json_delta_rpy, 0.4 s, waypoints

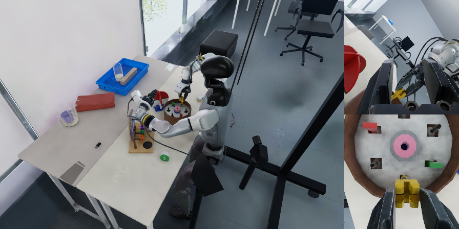R 206 -117 133, 7 24 -97, 97 -23 1, 23. L 335 -2 231, -1 -99 13, -63 11 77, 30. Camera -102 813 966, 26 -66 -70, -93 -38 1

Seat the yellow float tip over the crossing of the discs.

{"right": {"position": {"x": 23.5, "y": 16.0, "z": 43.3}, "rotation": {"roll": 5.2, "pitch": -13.0, "yaw": 2.7}, "grip": 0.00}, "left": {"position": {"x": 0.0, "y": 0.0, "z": -0.2}, "grip": 0.37}}
